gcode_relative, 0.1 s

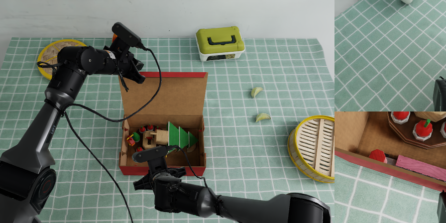R 201 24 90, 43 13 -89, 29 -96 0, 0. L 462 75 269, 50 -48 -72, -71 -71 -3, 0. Camera 0 -3 851, 47 0 -88, 0 -100 0

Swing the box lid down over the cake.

T2 G91 G1 X-13.6 Y0.2 Z2.3
